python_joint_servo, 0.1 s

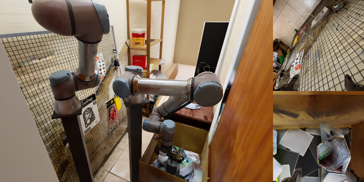R joints -217 -174 -136 40 90 -83, -270 -351 -152, 0 -1 -100, 69 73 -1, 88. L joints -75 -53 -112 -76 83 14, 372 140 625, 50 0 -87, 0 100 0, 87. Camera -841 14 720, 85 -25 -46, -28 -96 0
right.servo_j([-3.789, -3.040, -2.372, 0.698, 1.562, -1.450])
right.gripper.move(0.088)
left.servo_j([-1.307, -0.929, -1.958, -1.323, 1.446, 0.240])
left.gripper.move(0.087)

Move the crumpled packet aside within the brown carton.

right.servo_j([-3.865, -3.135, -2.362, 0.783, 1.562, -1.419])
right.gripper.move(0.087)
left.gripper.move(0.088)
